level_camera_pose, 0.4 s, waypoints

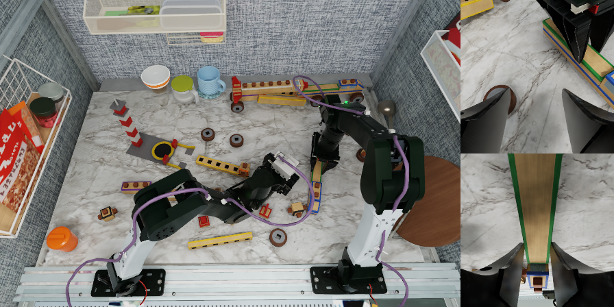R 273 813 456, -2 100 4, 97 3 -24, 32. L 161 785 441, 66 15 74, 72 14 -68, 61. Camera 859, -2 84 54, 100 2 0
R568703364498600504597503476032 L540696360566515574572514432061

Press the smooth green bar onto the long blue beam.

R569703364498600503597503476050
